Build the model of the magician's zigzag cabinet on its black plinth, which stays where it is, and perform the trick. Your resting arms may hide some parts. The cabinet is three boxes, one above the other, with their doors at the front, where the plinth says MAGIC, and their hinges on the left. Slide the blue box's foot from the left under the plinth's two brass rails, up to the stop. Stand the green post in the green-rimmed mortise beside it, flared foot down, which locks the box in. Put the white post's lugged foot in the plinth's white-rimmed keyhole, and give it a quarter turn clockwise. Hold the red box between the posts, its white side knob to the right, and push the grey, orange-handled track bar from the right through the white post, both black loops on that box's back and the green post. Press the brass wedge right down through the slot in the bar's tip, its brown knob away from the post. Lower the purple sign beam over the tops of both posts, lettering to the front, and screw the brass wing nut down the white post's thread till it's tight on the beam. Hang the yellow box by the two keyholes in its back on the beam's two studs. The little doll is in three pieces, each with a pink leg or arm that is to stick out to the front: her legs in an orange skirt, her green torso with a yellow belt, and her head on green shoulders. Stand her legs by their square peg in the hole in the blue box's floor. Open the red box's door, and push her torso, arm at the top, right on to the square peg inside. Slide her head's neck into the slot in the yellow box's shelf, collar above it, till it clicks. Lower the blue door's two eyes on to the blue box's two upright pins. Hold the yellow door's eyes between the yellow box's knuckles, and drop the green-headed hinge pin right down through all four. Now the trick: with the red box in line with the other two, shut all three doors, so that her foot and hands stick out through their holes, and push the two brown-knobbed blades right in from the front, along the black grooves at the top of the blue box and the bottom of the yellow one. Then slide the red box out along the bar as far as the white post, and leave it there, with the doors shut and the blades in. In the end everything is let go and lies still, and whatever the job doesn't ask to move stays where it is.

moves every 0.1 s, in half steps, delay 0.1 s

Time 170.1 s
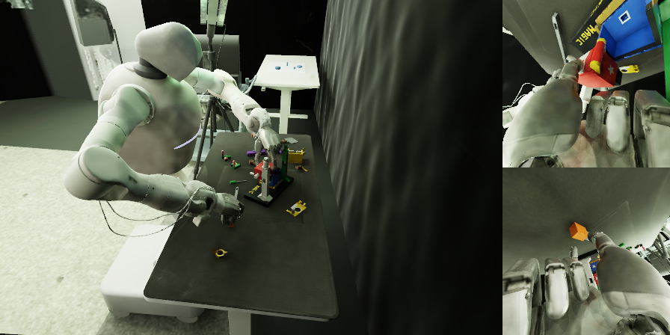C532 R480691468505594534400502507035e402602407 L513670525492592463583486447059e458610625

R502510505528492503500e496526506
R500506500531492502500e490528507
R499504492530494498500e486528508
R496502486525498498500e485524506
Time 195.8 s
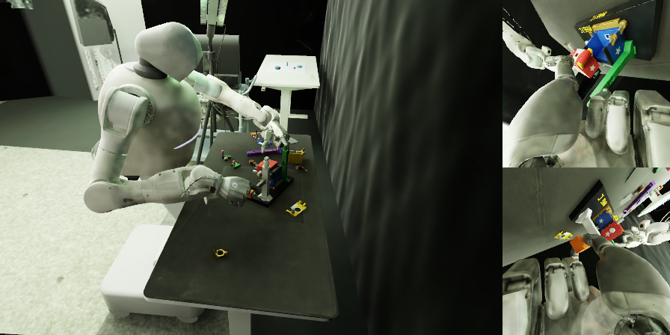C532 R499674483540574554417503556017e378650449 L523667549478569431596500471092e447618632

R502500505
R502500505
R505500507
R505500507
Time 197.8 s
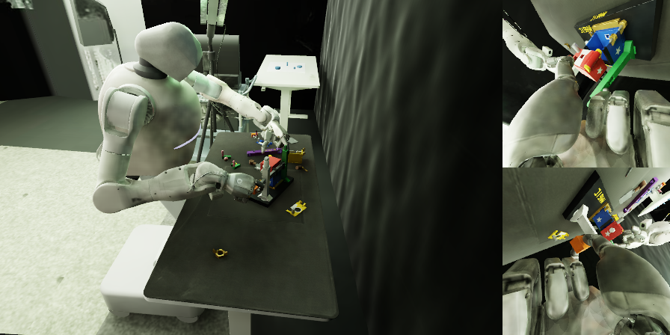C532 R503674489540574554417503556017e383653452 L523667549478569431596500471092e447618632

R503500507
R503500507
R503500507
R502500504
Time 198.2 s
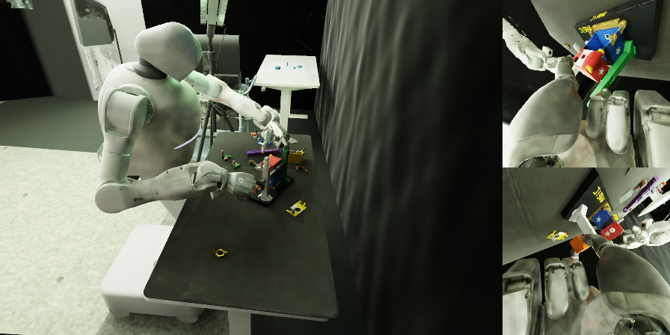C532 R504674491540574554417503556017e384653453 L523667549478569431596500471092e447618632

R502502504
R505500507
R505500507
R502500505
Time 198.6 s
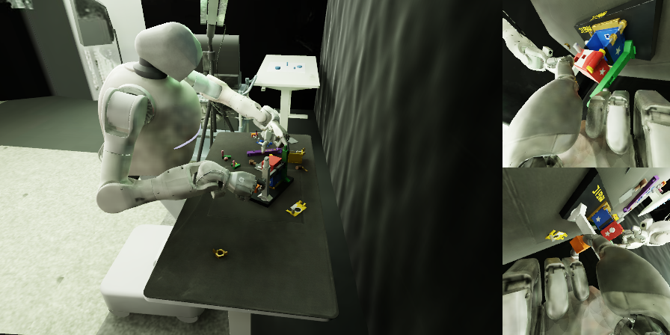C532 R505674492540574554417503556017e385654453 L524667549479569431596500471092e447618632

R503500507
R503500507
R504500505
R505502507
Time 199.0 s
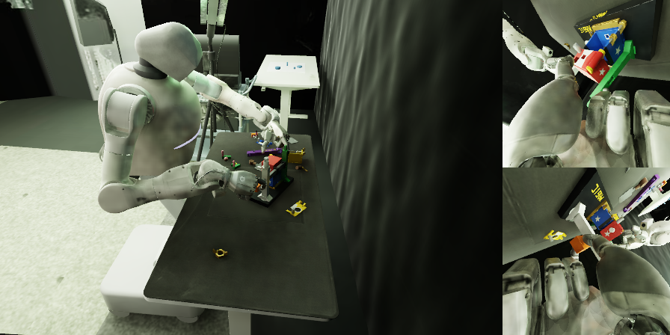C532 R506674493540574554417503556017e386654454 L524667549479569431596500471092e447618632

R503500507
R502500505
R503500507
R503500507
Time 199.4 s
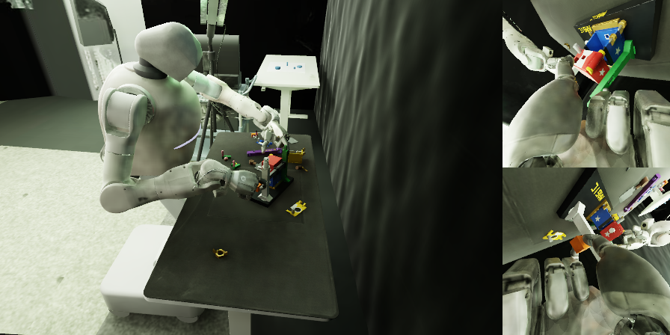C532 R506674494540574554417503556017e387654455 L524667549479569431596500471092e447618632

R500500500
R500500500
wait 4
R498498501498502501490
R501498502
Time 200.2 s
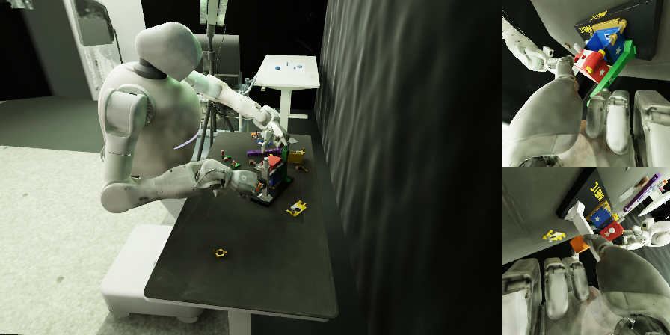C532 R506674494540574554417503556017e387655455 L524667549479569431596500471092e447618632

R504500505
R502500505
R502500505
R505500507
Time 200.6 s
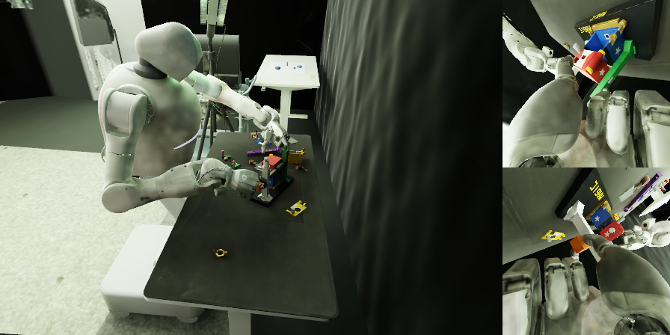C532 R507674495540575553418503557017e388655456 L524667549479569431596500471092e447618632

R505500507
R503500507
R503500507
R503498507e506498493
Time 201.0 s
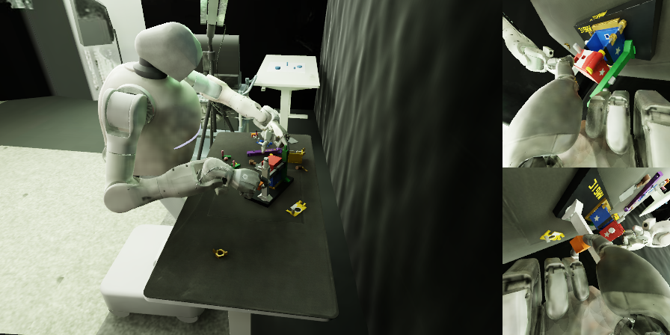C532 R508674496540575553418503557017e389655456 L524667549479569431596500471092e447618632

R502498505e505498491
R502500504
R502500505
R505498507
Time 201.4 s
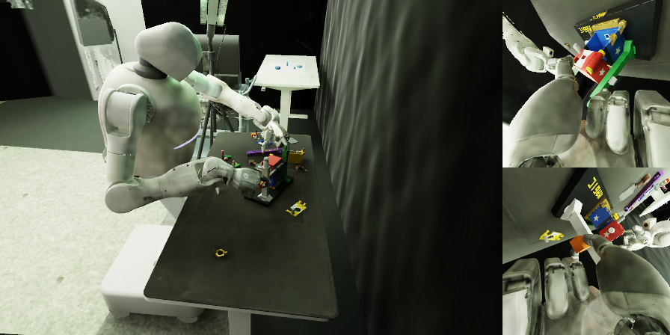C532 R509674497540575553418503557017e390655456 L524667549479569431596500471092e447618632

R505498507
R503500507
R500500500
R500500500
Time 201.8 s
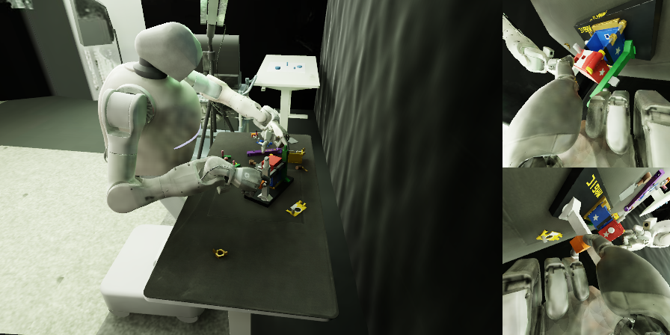C532 R509674498540575553418503557017e391655456 L524667549479569431596500471092e447618632

hold
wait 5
R498498501
R498498501499502503490
R501500502
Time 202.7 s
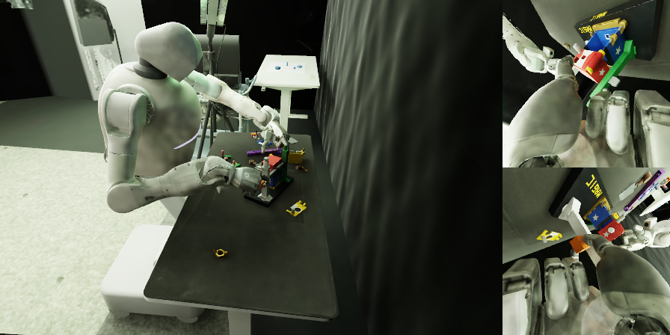C532 R509674499540575553418503557017e391655456 L523667549478569431596500471092e447618632

R502500505
R502498505
R504498505
R505500507
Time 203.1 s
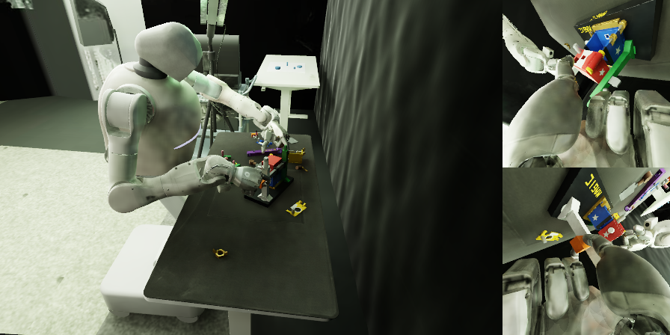C532 R510674499540575553418503557017e392656457 L524667549479569431596500471092e447618632

R502500505
hold
hold
hold
hold
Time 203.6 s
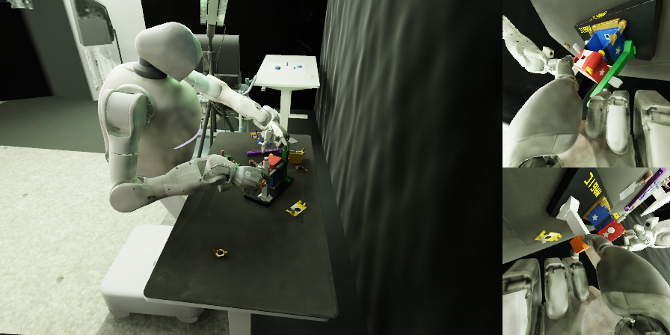C532 R510674500540575553418503557017e392656458 L524667549479569431596500471092e447618632

hold
R500500500500500500523
R500500500500500500523
R500500500500500500517
hold
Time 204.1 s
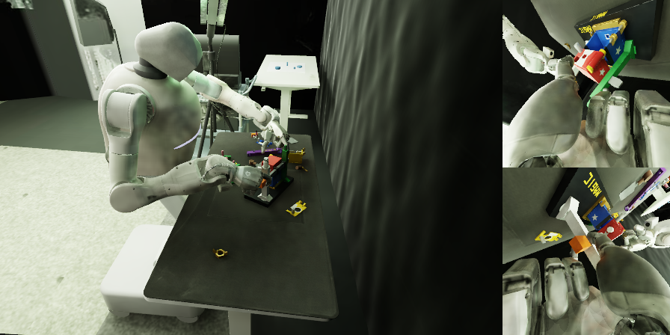C532 R510674500539575552418503558034e392656458 L523667549478569431596500470092e447618632

hold
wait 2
R495496493
R490492487
R491492484
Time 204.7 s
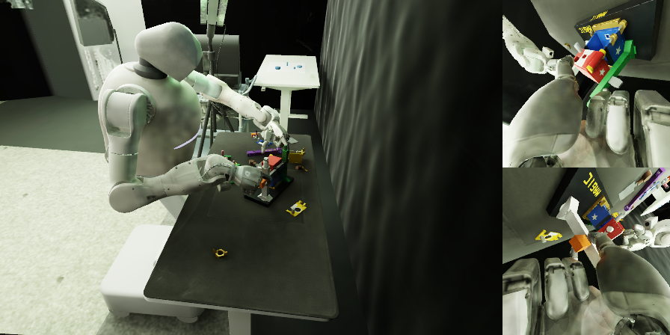C532 R509673499540575553418503558035e392656457 L523667549478569431596500470092e447618632

R493494488
R492496491
R492496491
R494496492
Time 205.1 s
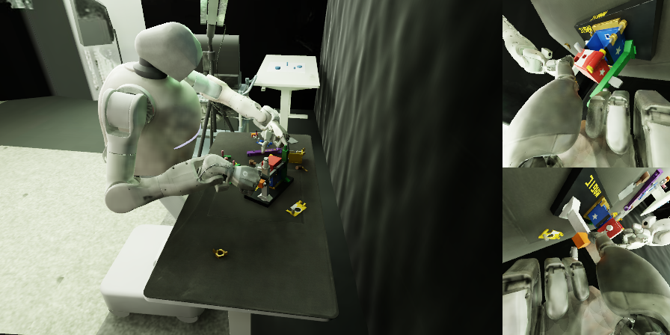C532 R508672497540575553418503558035e390655456 L523667549478569431596500470092e447618632

R497496493
R495496493
R494496492
R495498493
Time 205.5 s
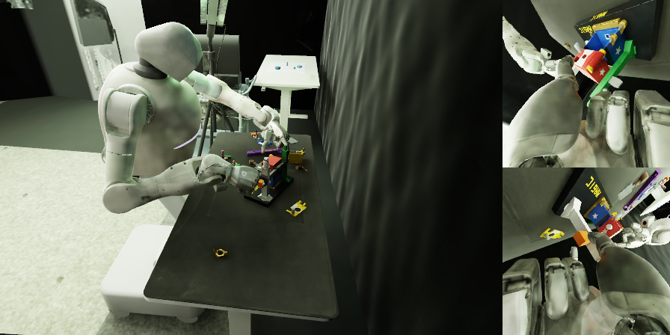C532 R507671495540575553418503558035e389655455 L523667549478569431596500471092e447618632

R496498495e493502510
R496498495e491502510
R498498495
R497498493
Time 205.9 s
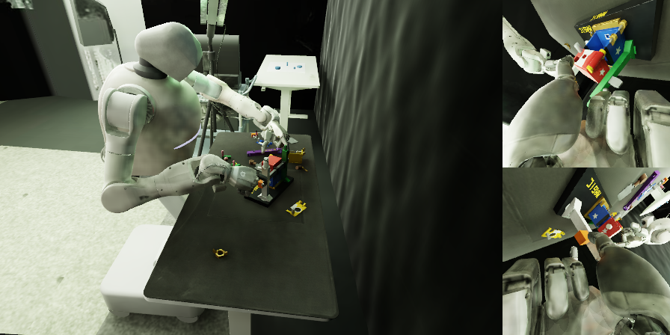C532 R506670494539575553418503558035e387655456 L523667549478569431596500471092e447618632

R495496493
R496496495
R496498495
R496498495
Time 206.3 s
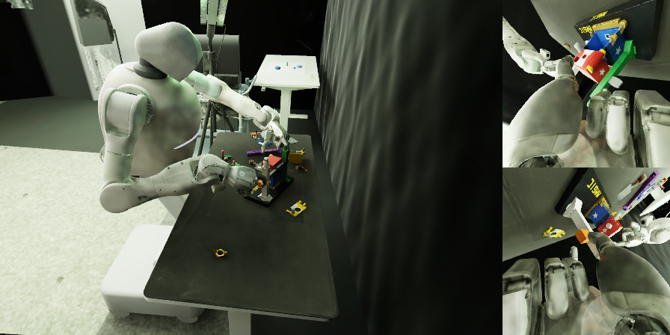C532 R505669493540575553418503558035e387654455 L523667549478569431596500471092e447618632

R498498495
R498498495
R497498497
hold
